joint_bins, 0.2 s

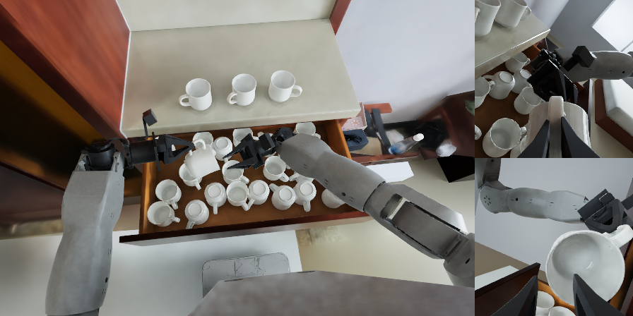R joints -25 -25 55 68 -55 40 88, 431 48 272, -42 86 28, 90 35 26, 30. L joints -7 24 0 -103 23 43 71, 464 151 330, 17 -96 -21, -77 -27 58, 9. Torso joints -44. Base. Head -6 66. Camera 166 53 897, 40 -4 -92, -10 -99 0

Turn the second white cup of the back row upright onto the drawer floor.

128 127 128 129 130 127 122 90 128 128 128 128 128 128 128 0 128 128 128 128 128 128
